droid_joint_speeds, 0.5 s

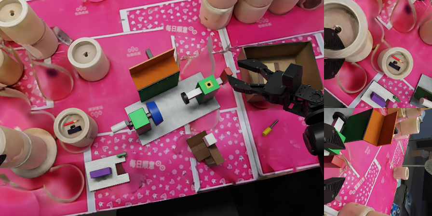R joints 18 -31 -21 -127 -21 41 43, 471 -280 219, 70 54 -47, 61 -79 0, 56. L joints -14 108 -15 -114 47 49 -58, 373 451 286, 11 -16 -98, -80 -59 1, 18. Camera 213 28 1021, 24 -6 -97, -25 -97 0

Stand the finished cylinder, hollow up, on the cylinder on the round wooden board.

[0.00, 0.00, 0.00, 0.00, 0.00, 0.00, 0.00, 0.49, 0.12, -0.04, 0.11, -0.01, -0.04, 0.08, 0.03, 1.00]
